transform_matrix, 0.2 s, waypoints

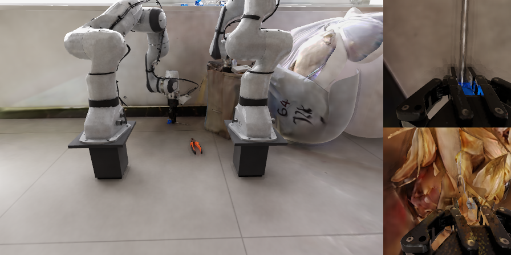R 442 -285 228, 0 -1 -100, -66 75 -1, 28. L 527 56 16, 0 0 -100, -95 32 0, 24. Camera -868 -26 583, 91 -3 -40, -3 -100 0
right matrix: -0.754 -0.656 0.003 0.442 -0.656 0.754 -0.005 -0.285 0.001 -0.006 -1.000 0.228; gripper: 0.028
left matrix: -0.322 -0.947 -0.002 0.527 -0.947 0.322 -0.003 0.056 0.003 0.001 -1.000 0.016; gripper: 0.024

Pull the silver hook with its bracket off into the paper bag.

right matrix: -0.754 -0.656 -0.007 0.440 -0.656 0.754 -0.005 -0.286 0.009 0.001 -1.000 0.228; gripper: 0.040
left matrix: -0.323 -0.946 -0.003 0.525 -0.946 0.323 -0.003 0.056 0.003 0.002 -1.000 0.017; gripper: 0.026
